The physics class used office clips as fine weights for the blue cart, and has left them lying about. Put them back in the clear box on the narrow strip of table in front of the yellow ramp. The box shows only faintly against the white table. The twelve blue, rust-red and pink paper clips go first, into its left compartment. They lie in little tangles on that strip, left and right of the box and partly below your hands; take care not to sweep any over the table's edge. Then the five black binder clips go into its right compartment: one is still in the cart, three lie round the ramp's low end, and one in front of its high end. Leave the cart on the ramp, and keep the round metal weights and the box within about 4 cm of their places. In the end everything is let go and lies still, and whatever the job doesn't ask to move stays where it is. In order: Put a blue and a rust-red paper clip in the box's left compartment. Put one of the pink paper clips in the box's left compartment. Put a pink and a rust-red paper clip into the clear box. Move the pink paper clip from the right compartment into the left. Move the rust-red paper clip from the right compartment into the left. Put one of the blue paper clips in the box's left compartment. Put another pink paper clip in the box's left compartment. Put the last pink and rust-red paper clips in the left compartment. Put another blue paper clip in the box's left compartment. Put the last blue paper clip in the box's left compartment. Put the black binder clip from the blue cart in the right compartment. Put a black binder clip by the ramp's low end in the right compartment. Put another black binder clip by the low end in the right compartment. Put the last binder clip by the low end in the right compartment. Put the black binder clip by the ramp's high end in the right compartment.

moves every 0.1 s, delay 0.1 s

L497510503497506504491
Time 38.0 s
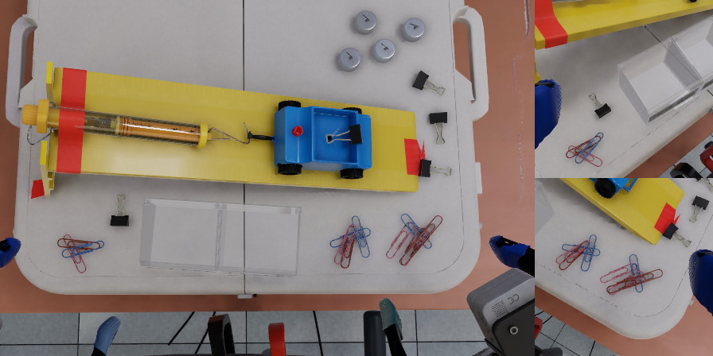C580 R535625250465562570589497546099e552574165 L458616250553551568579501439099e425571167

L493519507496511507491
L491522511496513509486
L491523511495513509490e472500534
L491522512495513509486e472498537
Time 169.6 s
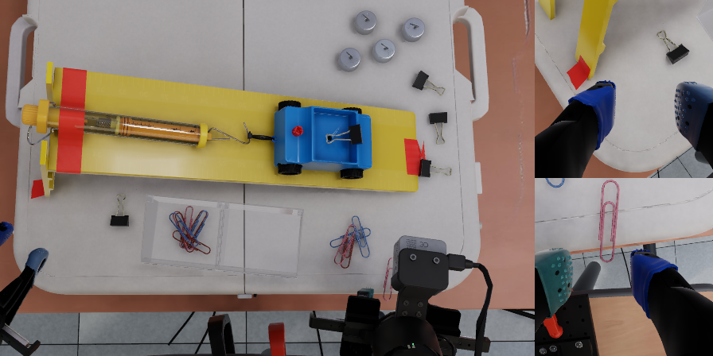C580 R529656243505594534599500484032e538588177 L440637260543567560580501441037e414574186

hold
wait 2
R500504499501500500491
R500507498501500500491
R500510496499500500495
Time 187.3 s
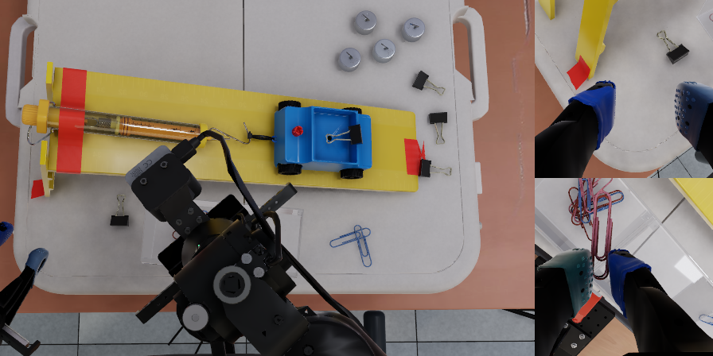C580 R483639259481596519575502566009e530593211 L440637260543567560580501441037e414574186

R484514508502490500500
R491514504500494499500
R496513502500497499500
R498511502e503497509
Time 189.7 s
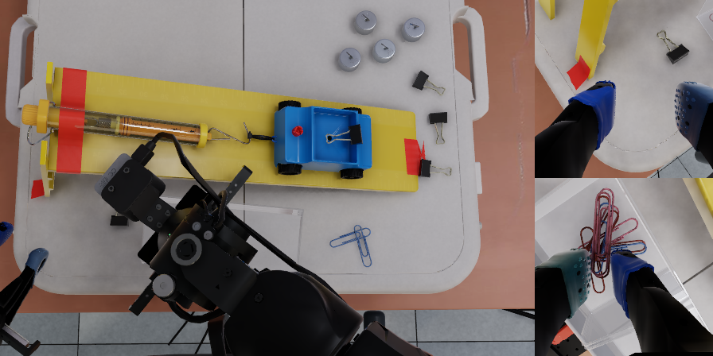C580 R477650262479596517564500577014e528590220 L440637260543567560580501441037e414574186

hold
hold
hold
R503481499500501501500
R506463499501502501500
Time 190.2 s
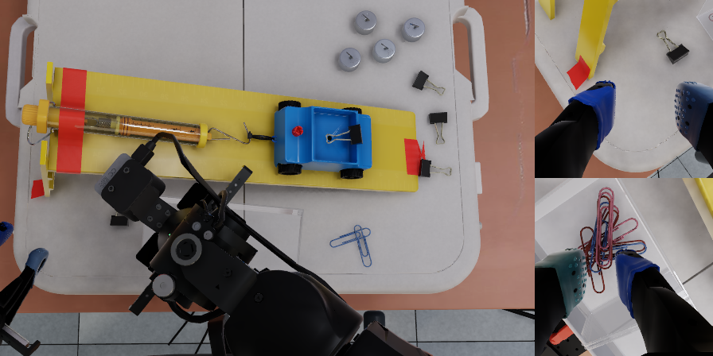C580 R477649262479596517564500577016e529590220 L440637260543567560580501441037e414574186

R517470499503507502506
R529486497503512502506
R531498493500510500500
R530500492501509501506
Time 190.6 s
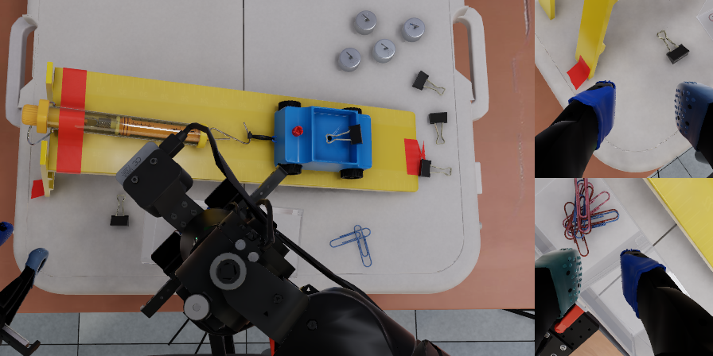C580 R485640262480595522572499570022e537591216 L440637260543567560580501441037e414574186

R533500494502511502506
R533502493501510501500
R533502493501510501506
R535501493502511502506
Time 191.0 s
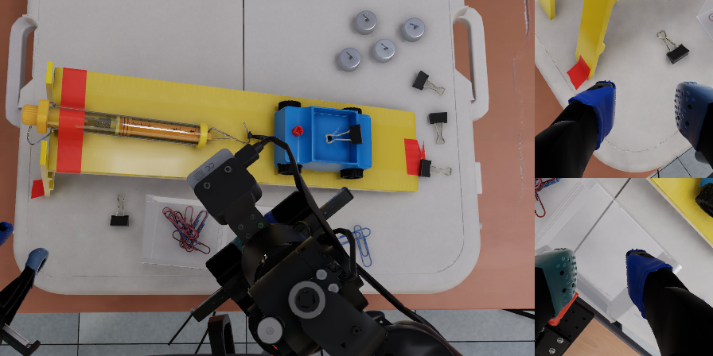C580 R496640260481595527580498560027e545590210 L440637260543567560580501441037e414574186

R534501493501510501500
R534501492501510501506
R535500493502511501506
R534501493501511500500
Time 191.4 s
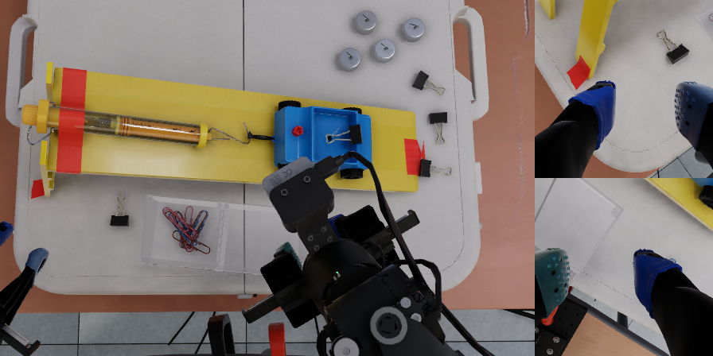C580 R510640258483593533589499546037e554587202 L440637260543567560580501441037e414574186

R530509493501511501500
R527515494502511502500
R523517492500509500500
R514518494499506499500
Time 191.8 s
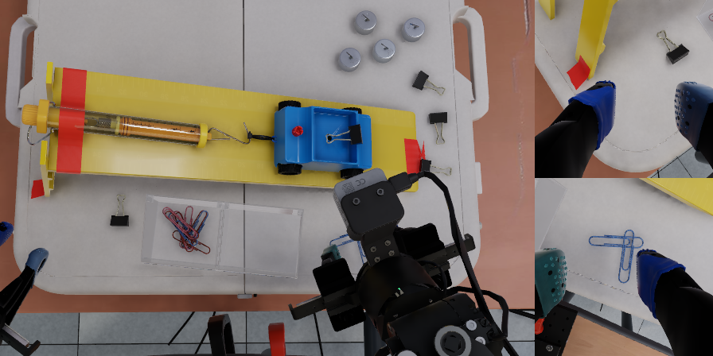C580 R520642257486591539594500534038e559584195 L440637260543567560580501441037e414574186

R505518497500504500500
R501517497500504501500
R499514497499503501500
R499511497
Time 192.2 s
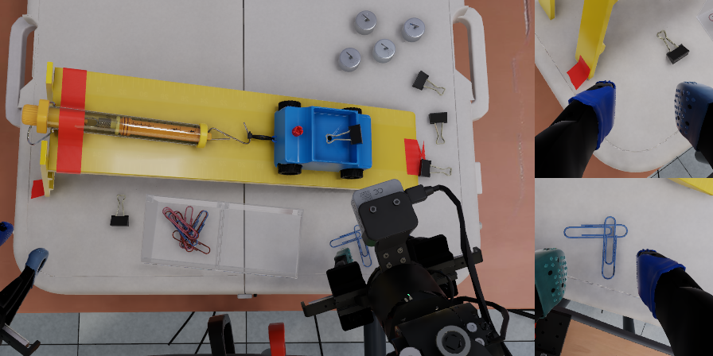C580 R524649256489591540596500527038e557585193 L440637260543567560580501441037e414574186

R499509499500502500500
R500509499
R499509499
R500508499500501501500
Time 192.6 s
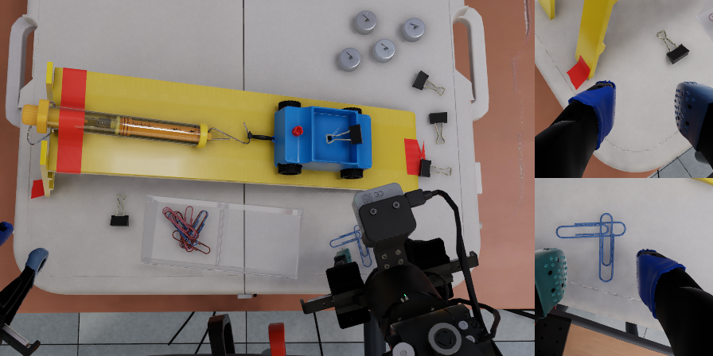C580 R524652256490591541597500524038e556586193 L440637260543567560580501441037e414574186

R499506499
R499504498
R498502498
R498501499
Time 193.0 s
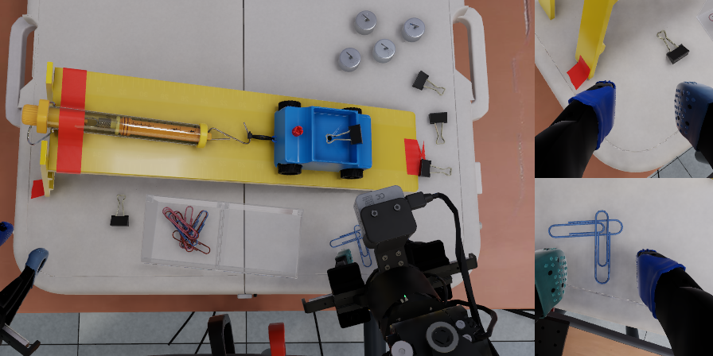C580 R525654256490591541597500523038e555586193 L440637260543567560580501441037e414574186

hold
hold
R498501499
hold
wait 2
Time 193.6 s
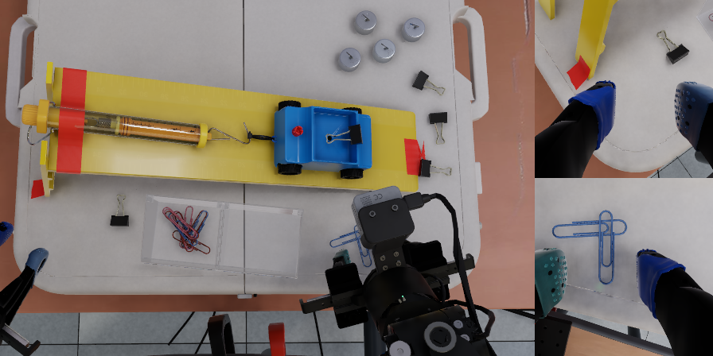C580 R524654256490591541597500523038e555587193 L440637260543567560580501441037e414574186

hold
R500505500500502500484
R501510500500502500484
R501510499500502500491
R501507500
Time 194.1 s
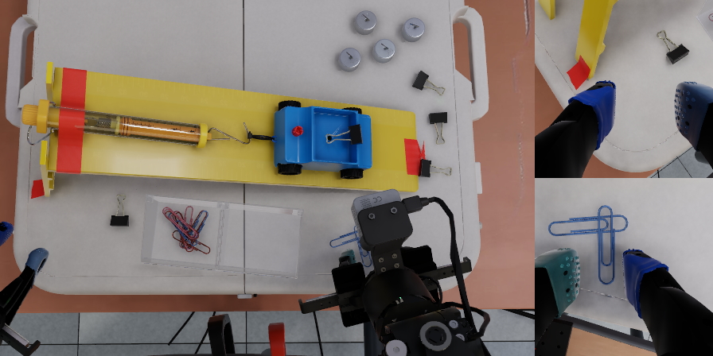C580 R524657255490591540598501522023e553587193 L440637260543567560580501441037e414574186

R500504501
R500504502
R500503502
R501504500
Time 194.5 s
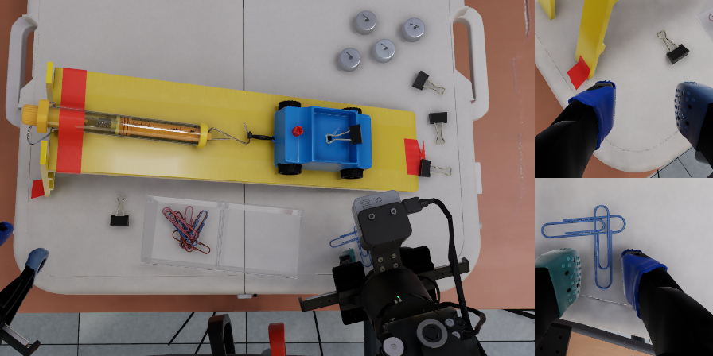C580 R524659255491591541598501521023e553588193 L440637260543567560580501441037e414574186

R501504498499500499486
R501504497498500499486
R500503497498500500493
R500503496
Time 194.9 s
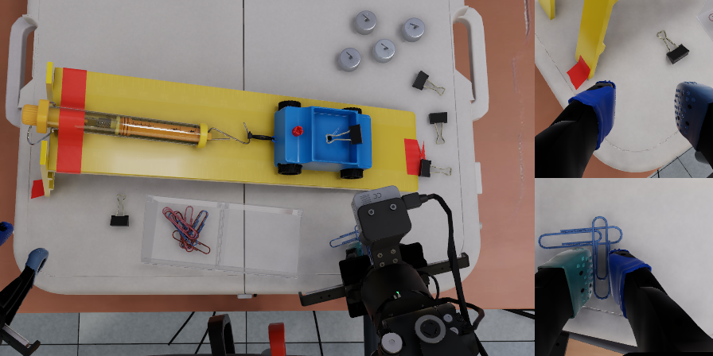C580 R524659257491590543598500521009e552588194 L440637260543567560580501441037e414574186

R500503496
R500503496
R500496496
R500488496
R500481498
R501477502
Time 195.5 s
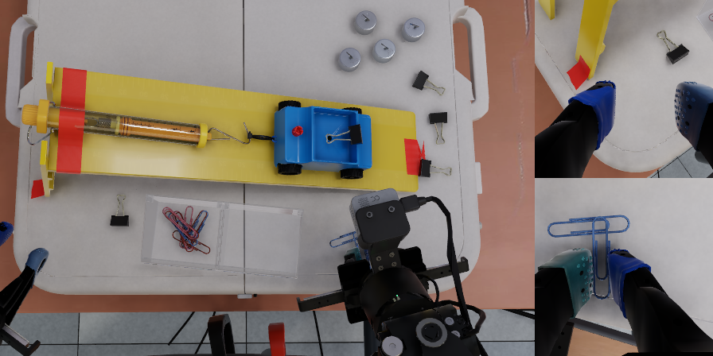C580 R524657255491591540598501521009e553587193 L440637260543567560580501441037e414574186

R501485502
R502493502
R502498500
R502498501
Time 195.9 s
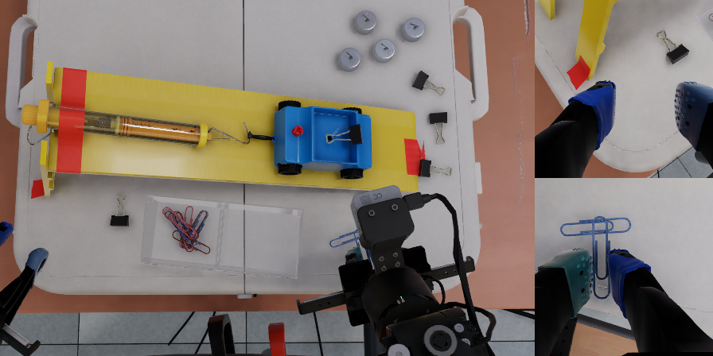C580 R523652255490591540598501522009e555586193 L440637260543567560580501441037e414574186

R502498502
R502498502
R501498501
hold
hold
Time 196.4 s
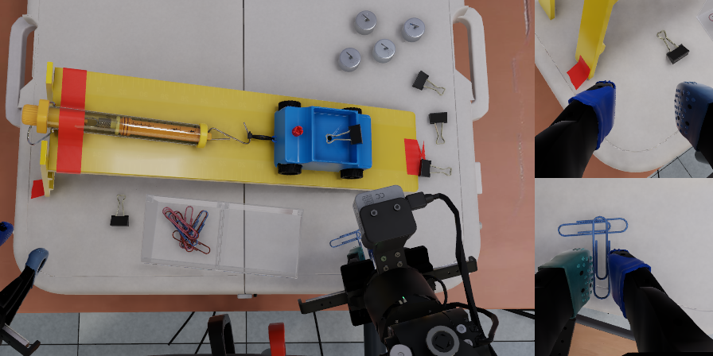C580 R524652255490591540598501522009e556586193 L440637260543567560580501441037e414574186

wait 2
R498479500499498499500
R496457501497497499500
R481462506498496500500
R470478509499497499500
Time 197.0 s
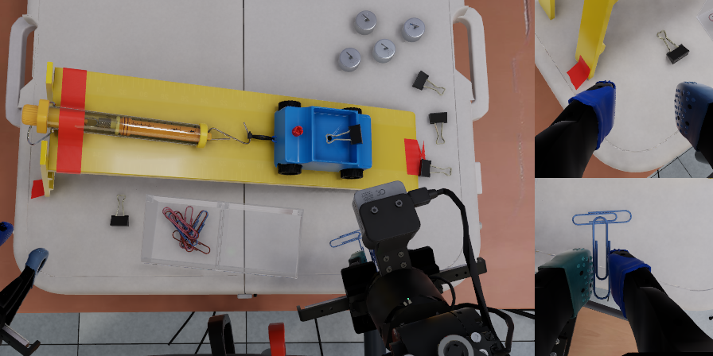C580 R523643254491593536597500523009e557585193 L440637260543567560580501441037e414574186

R463488507499497500500
R460492507499497501500
R460496507499497501500
R460498507498497501500
